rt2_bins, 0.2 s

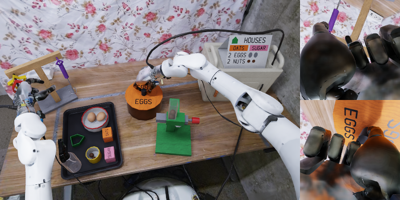R 675 26 130, 1 0 -100, -68 -73 0, 23, tips 2 -155 238, 2 -189 240, 9 -149 145, 31 -152 139, 49 -153 126. L 653 443 274, 72 -44 -53, 52 85 0, 49, tips -37 143 228, -36 203 226, -17 158 128, 3 162 122, 21 171 111. Camera 48 100 885, 60 -10 -80, -16 -99 0

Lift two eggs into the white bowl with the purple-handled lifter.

0 128 128 128 128 128 128 255 128 128 128 128 128 128 128 128 128 128 128 128 128 128 128 128 128 128 128 128 128 116 128 128 128 128 128 128 128 128 128 128 128 128 128 128 128
